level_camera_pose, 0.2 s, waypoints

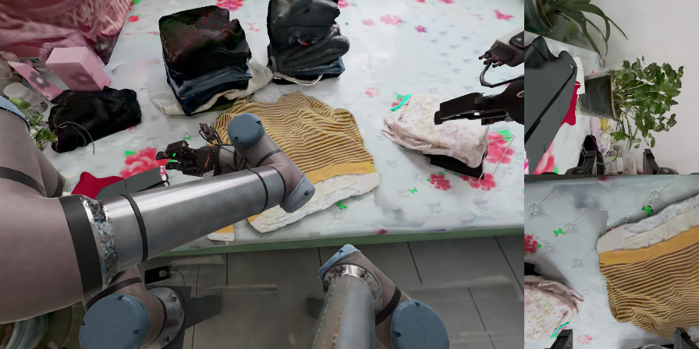R 382 336 301, 0 88 48, -100 -2 3, 88. L -277 535 331, -98 16 8, -15 -99 8, 44. Camera 756, -1 88 47, 100 1 0
R596584325500588548400498503088 L431634333402516508485401508044

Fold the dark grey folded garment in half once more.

done
